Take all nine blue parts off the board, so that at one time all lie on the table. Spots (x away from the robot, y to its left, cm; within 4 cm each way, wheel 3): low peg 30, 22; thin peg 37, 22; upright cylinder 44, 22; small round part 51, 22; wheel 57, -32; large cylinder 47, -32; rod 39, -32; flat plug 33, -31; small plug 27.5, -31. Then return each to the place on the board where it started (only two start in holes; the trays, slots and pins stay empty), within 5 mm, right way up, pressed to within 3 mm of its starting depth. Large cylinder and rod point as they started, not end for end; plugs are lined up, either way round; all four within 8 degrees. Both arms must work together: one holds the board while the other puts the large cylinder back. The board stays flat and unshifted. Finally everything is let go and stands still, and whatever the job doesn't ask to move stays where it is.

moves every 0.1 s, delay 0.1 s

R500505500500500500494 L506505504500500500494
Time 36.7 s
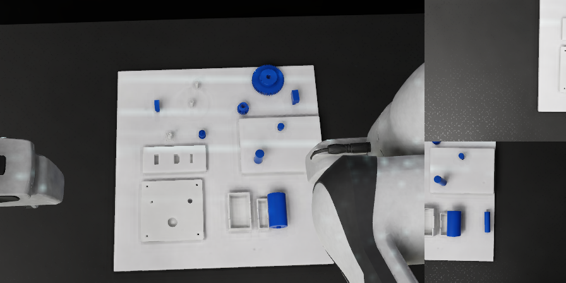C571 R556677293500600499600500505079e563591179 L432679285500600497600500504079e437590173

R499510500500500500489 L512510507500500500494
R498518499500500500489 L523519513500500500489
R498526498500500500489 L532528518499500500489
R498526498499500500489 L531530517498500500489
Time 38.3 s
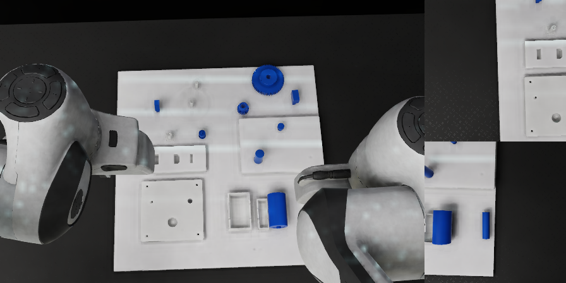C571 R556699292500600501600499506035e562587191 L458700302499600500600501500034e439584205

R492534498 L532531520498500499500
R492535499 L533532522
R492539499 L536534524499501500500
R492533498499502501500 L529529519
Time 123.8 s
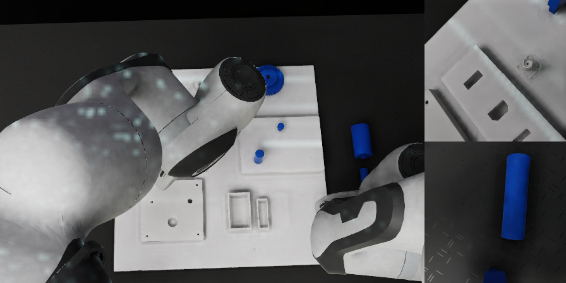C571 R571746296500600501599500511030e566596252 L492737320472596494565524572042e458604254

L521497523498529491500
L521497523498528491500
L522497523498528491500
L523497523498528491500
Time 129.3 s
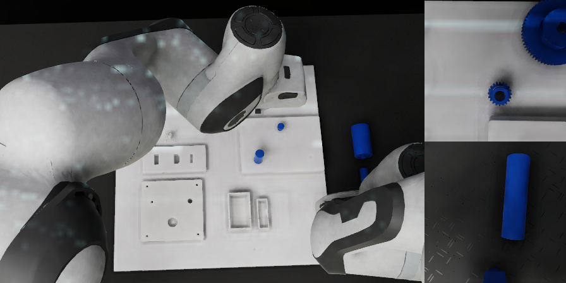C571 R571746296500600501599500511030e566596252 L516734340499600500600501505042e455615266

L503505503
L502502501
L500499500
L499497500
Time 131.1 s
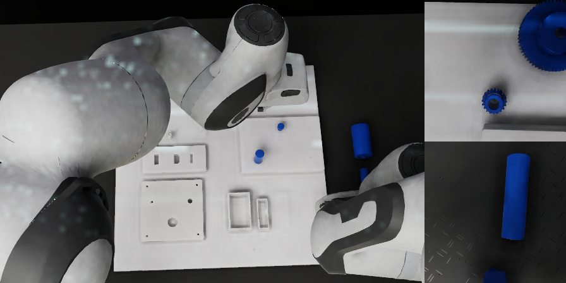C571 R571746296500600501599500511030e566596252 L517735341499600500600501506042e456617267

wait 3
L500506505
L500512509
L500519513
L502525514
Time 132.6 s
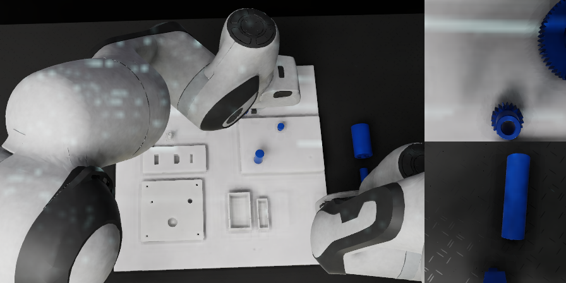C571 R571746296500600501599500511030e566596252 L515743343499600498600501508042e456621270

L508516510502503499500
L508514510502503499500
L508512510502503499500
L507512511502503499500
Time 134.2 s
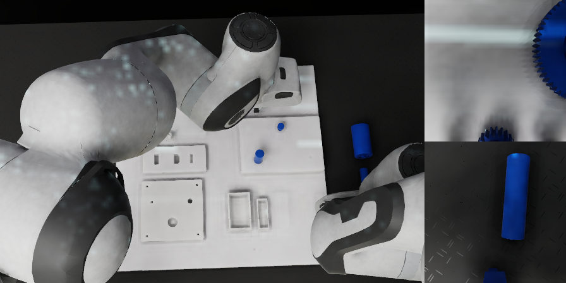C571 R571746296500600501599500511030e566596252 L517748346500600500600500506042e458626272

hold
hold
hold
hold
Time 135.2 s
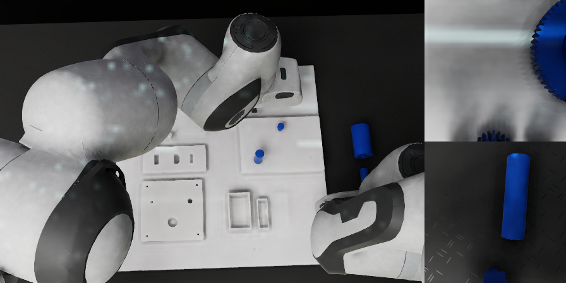C571 R571746296500600501599500511030e566596252 L517748346500600500600500506026e458626273

L499499499500500500489
L499499499500500500494
L499499499500500500489
L499499499500500500494
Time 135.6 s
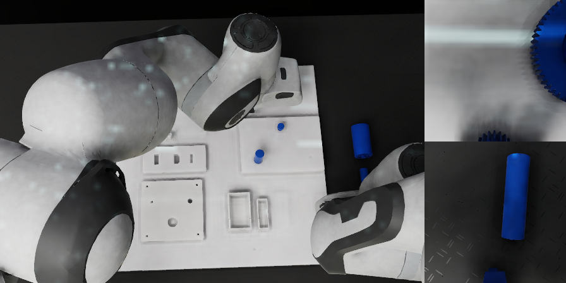C571 R571746296500600501599500511030e566596252 L517748346500600500600500506021e458626273

L499500499500500500494
L499500499500500500494
L499500499500500500504
hold
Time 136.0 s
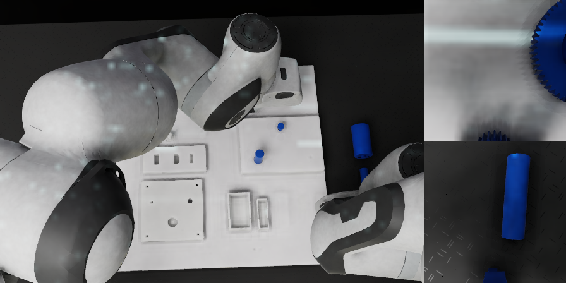C571 R571746296500600501599500511030e566596252 L517748346500600500600500506021e458626273

hold
L499492499
L498484499
L486475498
L475468495
L460471492
L450478488
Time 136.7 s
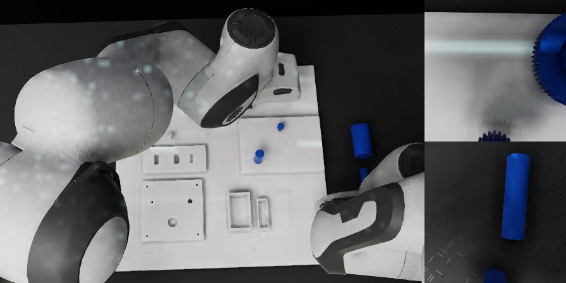C571 R571746296500600501599500511030e566596252 L515744347500600502600500505021e456623271

L449485486
L449491485497499499500
L450494484497499498500
L453494485498499498500
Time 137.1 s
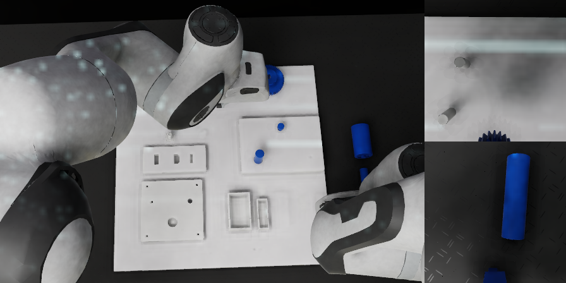C571 R571746296500600501599500511030e566596252 L500741345498600501600502505021e450616268

L453493485
L453492485
L453492485
L452492486
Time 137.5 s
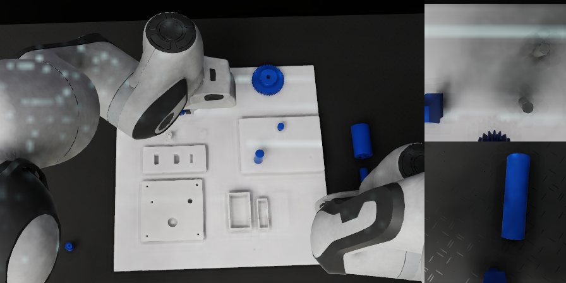C571 R571746296500600501599500511030e566596252 L486741342499600501600501504021e444612266

L452492486
L453492487
L452493487
L452493487
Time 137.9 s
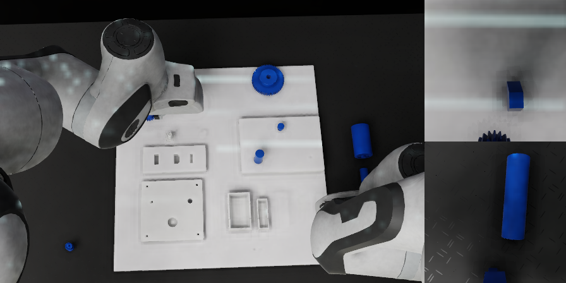C571 R571746296500600501599500511030e566596252 L471741340499600501600501504021e438609263

L453493487
L453493487
L453493487
L454493488
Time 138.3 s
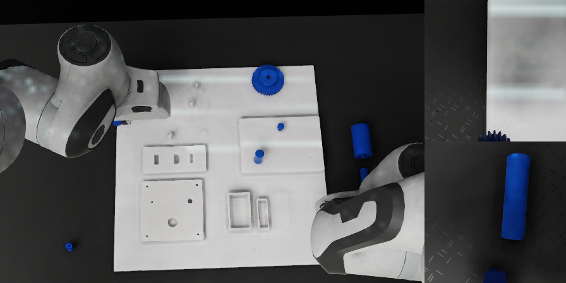C571 R571746296500600501599500511030e566596252 L457741337499600501600501504021e433606261

L454494488
L456495488
L465496489
L474502491
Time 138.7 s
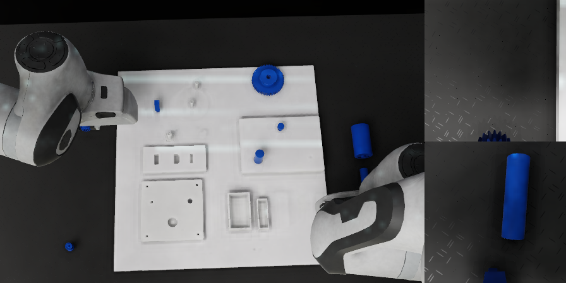C571 R571746296500600501599500511030e566596252 L443741335499600500600501504021e428605258

L482506492
L490506494
L496509495
L499511497
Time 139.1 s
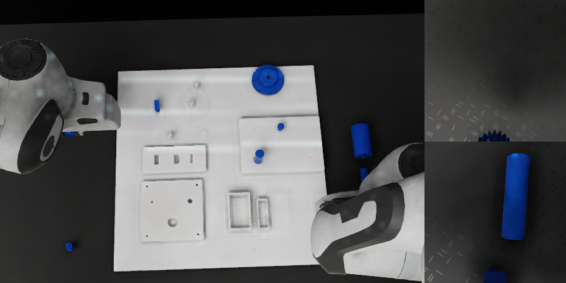C571 R571746296500600501599500511030e566596252 L437742333499600500600501504021e426605258

L500514498
L501516499
L501515500
L502514501
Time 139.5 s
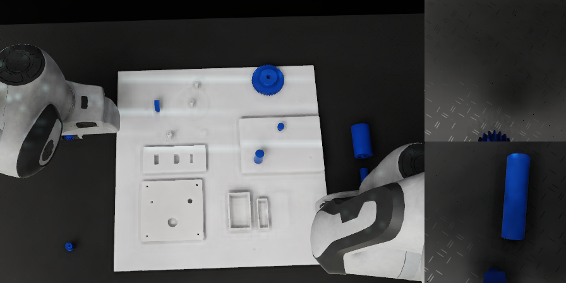C571 R571746296500600501599500511030e566596252 L437744332499600501600501505021e425605259

L502513502
L502511502
L501510503
L501509504
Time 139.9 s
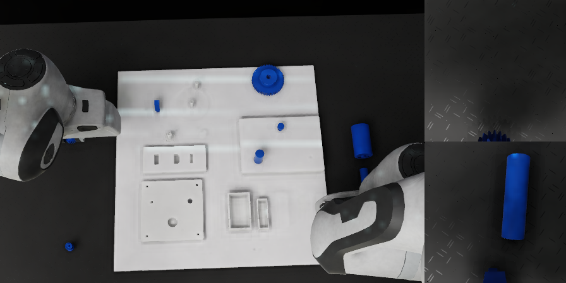C571 R571746296500600501599500511030e566596252 L437746331500600500600500505021e425606260

L501509504
L501508504
L501508504
L501508504
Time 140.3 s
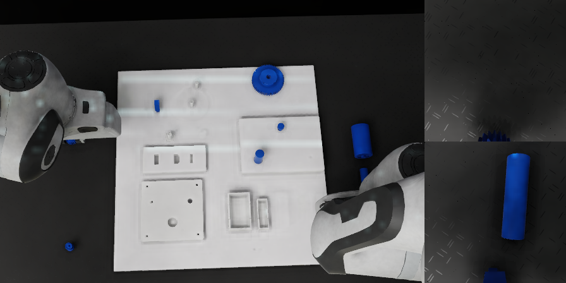C571 R571746296500600501599500511030e566596252 L437747331500600500600500505021e425607260

L501508505
L501507505
L501507505
L501507505
L501507505
L501507505
L501505504
L500503503
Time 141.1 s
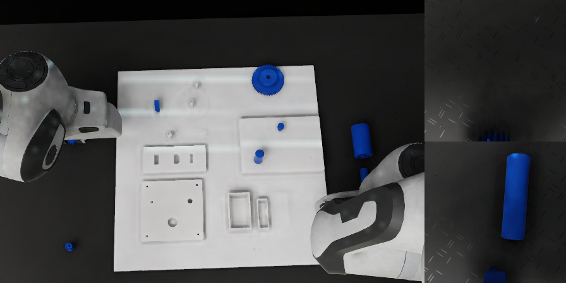C571 R571746296500600501599500511030e566596252 L437749331500600500600500505021e425608262

hold
hold
L500498499
L500498498
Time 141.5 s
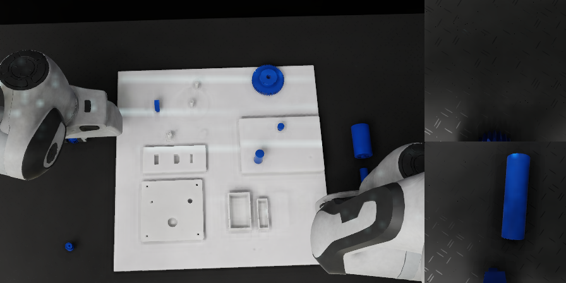C571 R571746296500600501599500511030e566596252 L437750332500600500600500505021e425609263

L500498498
L500498498
L500498498
L500498498
L500498498
L500498498
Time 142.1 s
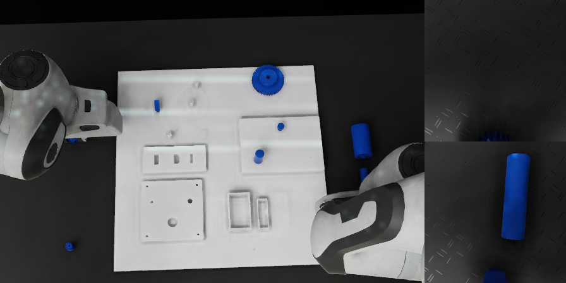C571 R571746296500600501599500511030e566596252 L437750332500600500600500505021e425609263

L500498498
L500498498
L500498498
L500498498
L500498498
L500498498
L500498499
L500498499
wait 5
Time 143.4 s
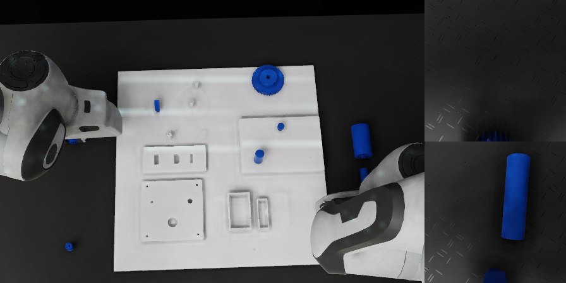C571 R571746296500600501599500511030e566596252 L437749332500600500600500505021e425609262

hold
L500501500500500500519
L500501500500500500519
L500501500500500500515
hold
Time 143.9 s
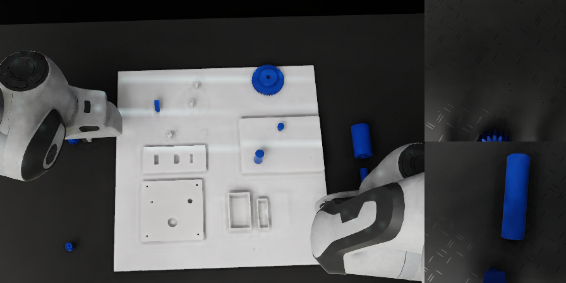C571 R571746296500600501599500511030e566596252 L437749332500600500600500506041e425608262

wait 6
L501492501
L502484501
L514475500
L525467498
L537471494
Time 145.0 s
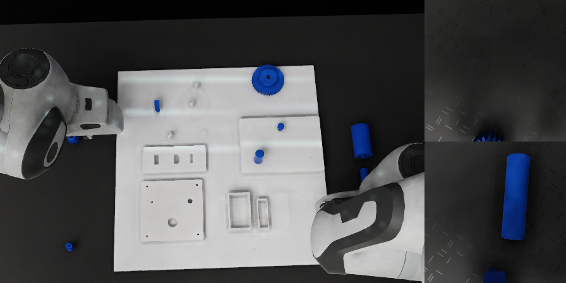C571 R571746296500600501599500511030e566596252 L439746333500600502600500505040e426607261

L545477492
L548485491
L549491491497499499500
L549494492497499499500
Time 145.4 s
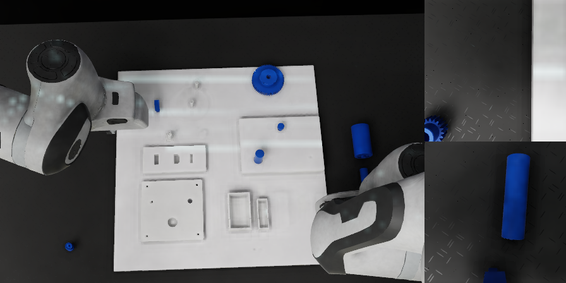C571 R571746296500600501599500511030e566596252 L452740332500600502600500504040e431604258

L547495494497499499500
L547494496497499500500
L547493498497498500500
L548493500497498500500
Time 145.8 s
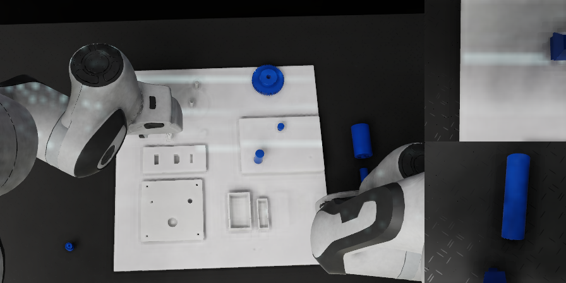C571 R571746296500600501599500511030e566596252 L466739330500600502600500504040e437603258

L549494501
L550495501
L550496501
L551498501497499499500
